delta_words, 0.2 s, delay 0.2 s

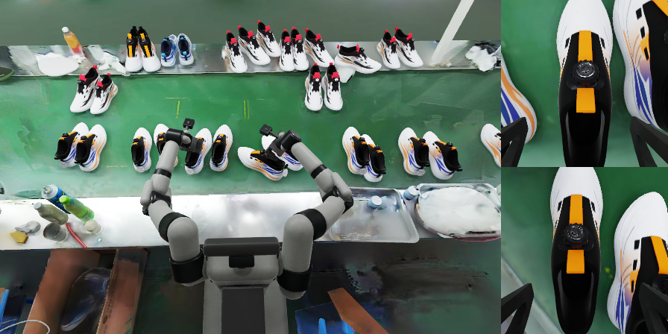R 118 1177 733, -30 93 22, 55 -2 83, 89. L -270 1205 770, 9 91 41, 98 0 -21, 89. Camera 1315, 1 88 48, 100 -1 0

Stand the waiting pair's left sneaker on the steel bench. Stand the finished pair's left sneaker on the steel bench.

R left 9 down 40 near 6 tipnear 1 L right 4 down 46 away 5 tipnear 3
